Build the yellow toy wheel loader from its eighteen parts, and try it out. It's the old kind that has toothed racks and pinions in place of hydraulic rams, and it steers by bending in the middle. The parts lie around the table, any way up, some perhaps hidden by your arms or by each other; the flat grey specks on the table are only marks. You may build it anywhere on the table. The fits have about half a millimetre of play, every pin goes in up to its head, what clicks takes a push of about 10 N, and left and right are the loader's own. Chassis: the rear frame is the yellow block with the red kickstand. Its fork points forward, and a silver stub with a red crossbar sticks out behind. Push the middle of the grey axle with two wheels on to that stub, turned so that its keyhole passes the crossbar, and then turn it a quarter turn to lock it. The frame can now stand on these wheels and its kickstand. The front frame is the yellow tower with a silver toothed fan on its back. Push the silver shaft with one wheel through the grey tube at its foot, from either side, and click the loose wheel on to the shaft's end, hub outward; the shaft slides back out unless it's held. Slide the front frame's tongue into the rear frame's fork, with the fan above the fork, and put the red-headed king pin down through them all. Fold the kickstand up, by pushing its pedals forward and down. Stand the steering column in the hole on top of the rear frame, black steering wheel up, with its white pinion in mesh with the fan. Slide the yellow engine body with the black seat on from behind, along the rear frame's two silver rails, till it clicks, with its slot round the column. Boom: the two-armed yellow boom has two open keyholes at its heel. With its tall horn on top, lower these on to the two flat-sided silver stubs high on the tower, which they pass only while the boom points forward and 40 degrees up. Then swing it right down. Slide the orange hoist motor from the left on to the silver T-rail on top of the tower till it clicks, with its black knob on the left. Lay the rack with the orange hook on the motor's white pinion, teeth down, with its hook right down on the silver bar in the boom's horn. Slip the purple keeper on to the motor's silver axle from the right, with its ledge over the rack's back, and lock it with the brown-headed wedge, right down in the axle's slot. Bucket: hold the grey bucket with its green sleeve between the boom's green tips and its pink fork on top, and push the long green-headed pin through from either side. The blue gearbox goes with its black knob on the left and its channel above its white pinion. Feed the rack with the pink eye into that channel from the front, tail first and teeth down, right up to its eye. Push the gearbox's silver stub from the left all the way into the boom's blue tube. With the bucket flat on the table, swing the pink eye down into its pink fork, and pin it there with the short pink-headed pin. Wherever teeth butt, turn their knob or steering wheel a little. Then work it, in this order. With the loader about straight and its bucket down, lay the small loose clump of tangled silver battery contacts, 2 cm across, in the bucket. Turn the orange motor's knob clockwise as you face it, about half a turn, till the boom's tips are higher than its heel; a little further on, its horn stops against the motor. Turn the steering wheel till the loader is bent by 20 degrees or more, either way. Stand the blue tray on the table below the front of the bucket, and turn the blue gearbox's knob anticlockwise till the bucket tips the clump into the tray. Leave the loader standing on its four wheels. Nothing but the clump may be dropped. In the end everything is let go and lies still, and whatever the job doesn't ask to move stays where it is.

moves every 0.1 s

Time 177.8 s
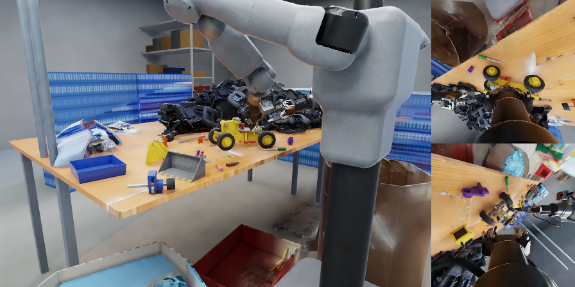C514 R559545563406532489485432428073e697467546 L537557539499571570407525474000e483456428

R505507509483509501500
R504507509483509501500
R504507509483508501500
R504508508483508501500
R504508509484509501500
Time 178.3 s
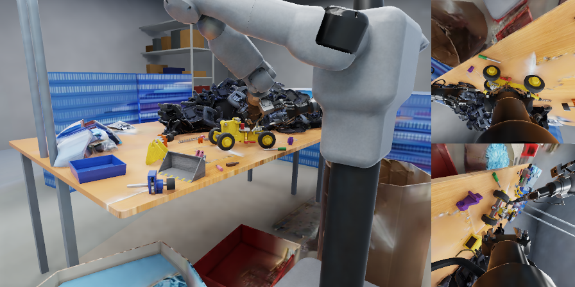C514 R560547568404526496478413455073e697469546 L537557539499571570407525474000e483456428

R504508508484509501500
R504507509483508501500
R504507509483508501500
R504507510483509501500
R504508508483509501500
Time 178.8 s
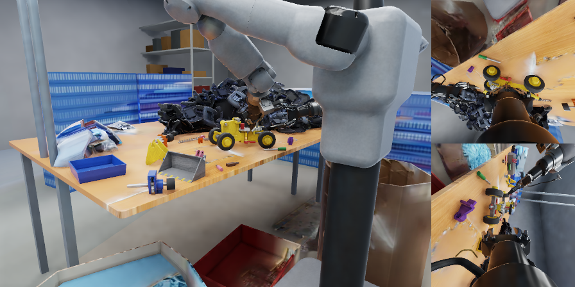C514 R562549573403523504476404488073e696470547 L537557539499571570407525474000e483456428

R504509508484508501500
R504509508484508502500
R503508510483509502500
R503508509483509501500
R503508508483508501500
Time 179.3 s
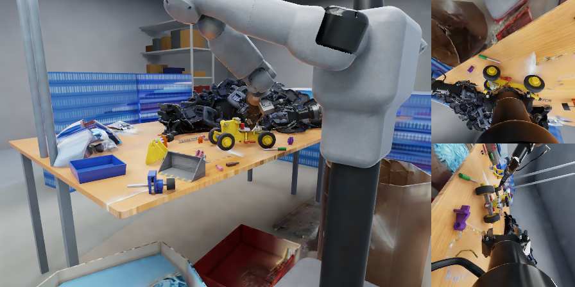C514 R563552578403523513480404521073e696472548 L537557539499571570407525474000e483456428

R503508507483508501500
R503508508483509501500
R503507508483509501500
R502507506483508502500
R501507506484508502500
